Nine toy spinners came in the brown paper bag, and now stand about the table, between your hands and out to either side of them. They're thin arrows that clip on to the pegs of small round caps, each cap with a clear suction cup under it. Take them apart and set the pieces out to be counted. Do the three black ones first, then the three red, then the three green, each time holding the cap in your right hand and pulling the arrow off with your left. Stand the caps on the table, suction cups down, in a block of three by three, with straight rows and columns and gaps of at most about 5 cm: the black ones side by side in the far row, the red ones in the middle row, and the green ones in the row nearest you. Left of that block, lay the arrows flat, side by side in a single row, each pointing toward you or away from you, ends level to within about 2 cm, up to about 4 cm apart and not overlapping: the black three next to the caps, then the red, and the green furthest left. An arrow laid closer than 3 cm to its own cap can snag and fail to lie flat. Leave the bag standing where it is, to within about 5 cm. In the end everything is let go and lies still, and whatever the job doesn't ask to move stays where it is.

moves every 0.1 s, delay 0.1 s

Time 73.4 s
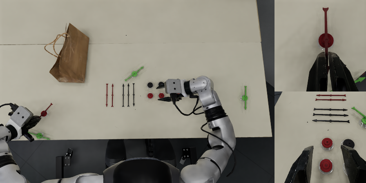C580 R518701280419557490488501599037e566668240 L414700258539583540575497434003e422642209

Re504493501 L586490526505521496498
R501502499 L585490525505521496498e498510505
R500502499 L582494519503520497498e494535503
L584489526505521497498e491558507
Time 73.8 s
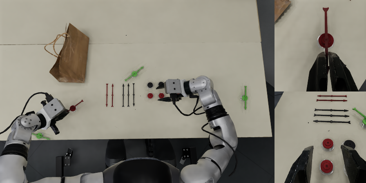C580 R517701280419557489488501599037e567667240 L440704259549584523558488419003e425635215

L589472544514523497498e492572513
L593471544514525498498e499581528
L594471543514524498498e508584540
R490501499 L588469542514521498498e519577550
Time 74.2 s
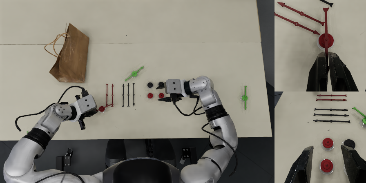C580 R518701280419557489488502599037e567667240 L471701268559580513532491406003e427639223

R479502498 L574483528505518501498e529572555
R465501496e493500507 L573510513493518502498e536587558
R458502495e490502509 L587506520494522503498e549590568
R465501495 L584511527493520504498e554594571
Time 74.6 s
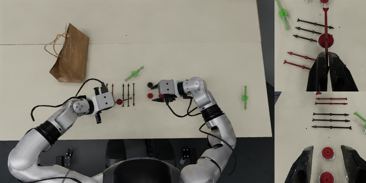C580 R509702280419558490489501599037e565667241 L479696271560577520528503404003e429638228

R473501495 L589515529493520505498e559597573
R487499499 L589516528492520505498e559597573
R492499499 L588516528492520505498e559597573
R497499500 L587517528492520505498e559597573
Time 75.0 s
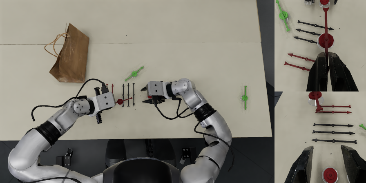C580 R503703278419558490489502599037e563668243 L479695271561577520527504404003e429638228

R497498500 L587518528492520505498e559597573
R498498500 L587518528491520506498e559598573
R498498500 L587519527491520506498e559598573
R498499499 L586519527491520506498e559598573
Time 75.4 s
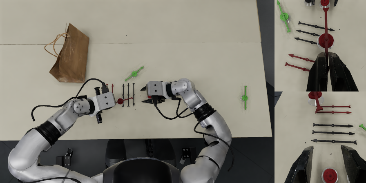C580 R502703278419558490489502599037e563668243 L479695271561576521527504404003e429638228

L586519527491520506498e559598573
L586519527491520506498e559598573
L587519527491520506498e559598573
L587519527491520506498e559598573
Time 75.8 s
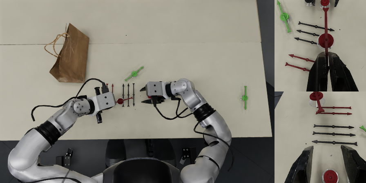C580 R502702278419558489488502599037e563668243 L479695271561576521528504404003e429638227

L587519527491520506498e559598573
L587519527491520506498e559598573
L587519526491520506498e559598573
L587519526491520506498e559598573
L587519526491520506498e559598573
L587519526491520506498e559598573
L587520526491520506498e559598573
L587520526491520506498e559598573
L587520526491520506498e559598573
L587519526491520506498e559598573
L587519526491520506498e559598573
L587520526491520506498e559598573
L587519526491520506498e559598573
L587520526491520506498e559598573
L499500500500500500498e500500500
L497500501500500501498e500499499
L494499501501499502498e500497498
L489500502501499504498e499495497
L484501501500498506498e499494496
L481501501500497507498e499493495
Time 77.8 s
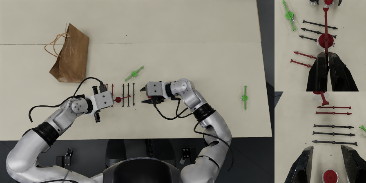C580 R502702278419558489488501599037e563668243 L477693272559578523528508404003e429636226

L476501502500496508498e498492493
L473501501500495508498e498492492
L471501501500495509498e497492491
L467500501500493509498e497493489
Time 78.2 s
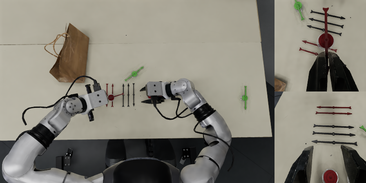C580 R502702278419558489488501599037e563668243 L468691274550581529532514406003e428633223

L466500500500492508498e497494488
L464499499500491507498e496495486
L464499498499491507498e496496486
L465500496499490506498e496498486
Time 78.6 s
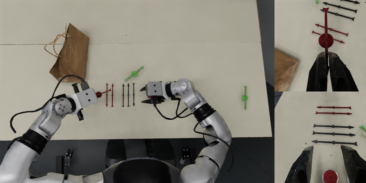C580 R502702278419558489488501599037e563668243 L457687276541584536539520410003e426632218

L467501496499490504498e496500486
L470503494498490502498e495503486
L474505494498490500498e496505488
L478504495498491499498e495508488
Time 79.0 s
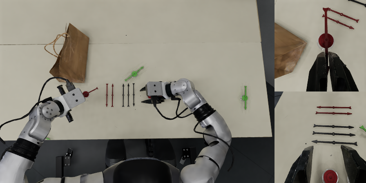C580 R502702278419558489488501599037e563668243 L447686275534584542550522416003e425633213

L483505495499492497498e495512490
L489508495498494495498e494516492
L494517491495495494498e494521494
L499530486489496493498e495521499
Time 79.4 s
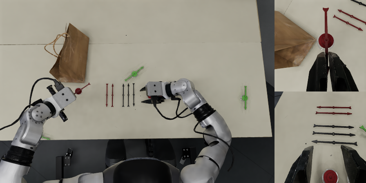C580 R502702278419558489488501599037e563668243 L444682277538577551557524422003e423637210

L503532485488498493498e497519502
L510524491491501493498e498518505
L515521494492503493498e499518508
L521519496493506494498e500517512
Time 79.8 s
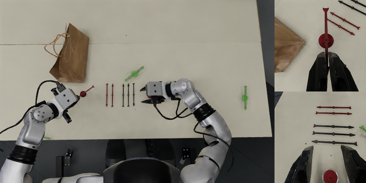C580 R502702278419558489488501599037e563668243 L449689275548575545559511420003e422645211

L524519496492507494498e501515514
L527517496492509496498e502513516
L528516495493510497498e503511518
L529515494493511498498e504510518
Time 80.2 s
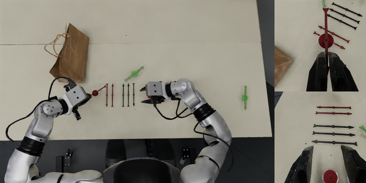C580 R502702278419558489488501599037e563668243 L460692277559572537550503414003e423651217

L529513494494512499498e505507519
L528510494494513500498e506505520
L525510493495512502498e507503519
L523509492495512503498e507501518
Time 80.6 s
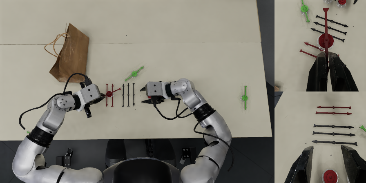C580 R502702278419558489488501599037e563668243 L472693277566571524536499407003e425653224

L520508492496512504498e507499517
L518507492497511505498e507498516
L514507493497509505498e507497514
L511506493497508505498e506496512
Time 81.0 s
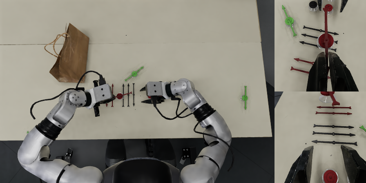C580 R502702278419558489488501599037e563668243 L480694276567573514522498402003e427653230

L508505494498508505498e505496510
L505505495498506505498e504497508
L502504497499504504498e503497505
L500503498499502503498e501498502
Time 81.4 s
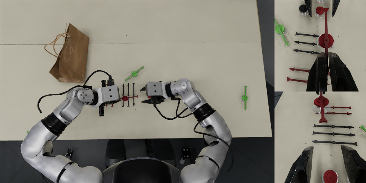C580 R502702278419558489488501599037e563668243 L484694274565576506513497401003e429653234

L497502499e500498500
L497502499
L496501500
L496501501
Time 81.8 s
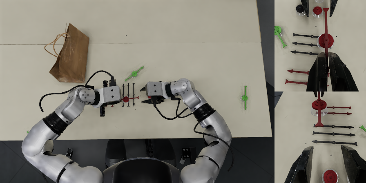C580 R502702278419558489488501599037e563668243 L484695274565576505512497401003e429653235

L496501500
L497500500
hold
hold
hold
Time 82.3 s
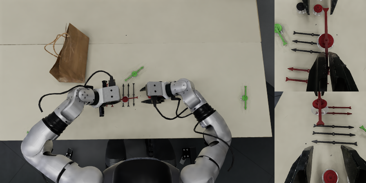C580 R502702278419558489488501599037e563668243 L484695274564577506513497401003e430653236

hold
L508504504500500502498
L517507508500501503498
L527511511500501504498
L530513511499500505498
L528511508499499504498
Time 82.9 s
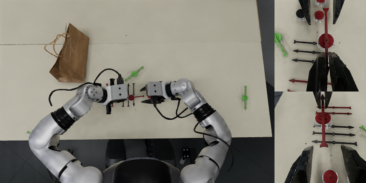C580 R502702278419558489488501599037e563668243 L493697276562579504510497401003e435655241

L523508506499498503498
L516505503
L514503502
L507501501
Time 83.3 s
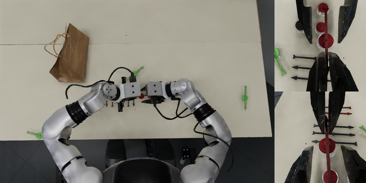C580 R502702278419558489488501599037e563668243 L500699278559580504511497401003e441657246

L504500501
hold
hold
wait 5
R500500500500500500463
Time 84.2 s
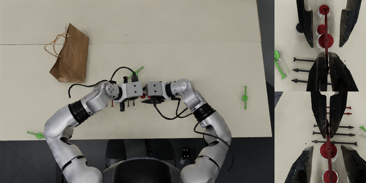C580 R502702278419558489488501599037e563668243 L500699278559580504512497401003e442657247

R500500500500500500463
R500499500500500500476
R500499500500500500476
R500500500500500500476
L500490500501500499498
